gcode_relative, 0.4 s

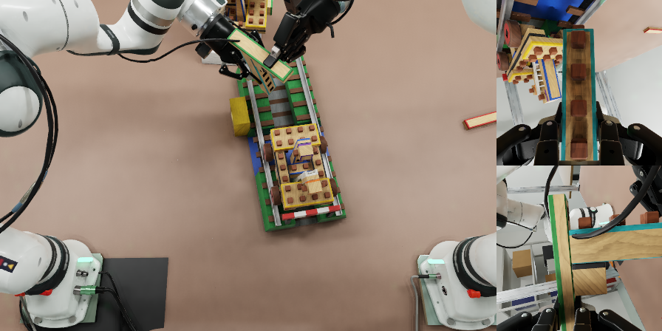R 368 -22 406, -71 65 -27, 13 -26 -96, 17. L 437 -8 265, -52 -74 -43, 70 -66 30, 32. Camera -93 19 1035, 35 1 -94, 0 -100 -1

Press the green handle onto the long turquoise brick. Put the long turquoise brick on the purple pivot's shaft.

T1 G91 G1 X0.3 Y0.1 Z0.3 A0.0 B0.0 C0.0 S30.4
T2 G91 G1 X0.5 Y-0.1 Z0.1 A0.0 B0.0 C0.0 S0.0
